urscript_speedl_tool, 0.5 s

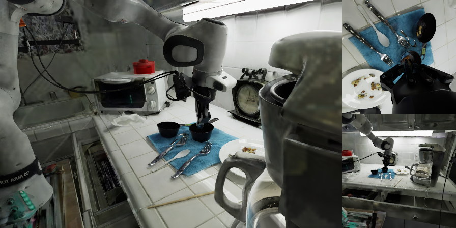R 83 303 654, -10 97 22, -7 -22 97, 9. Camera 374, -3 36 93, 100 7 0

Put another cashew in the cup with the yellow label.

speedl(in_tool([0.116, 0.086, 0.025, 0.17, -0.07, 0.28]), a=5)
rq_move(255)
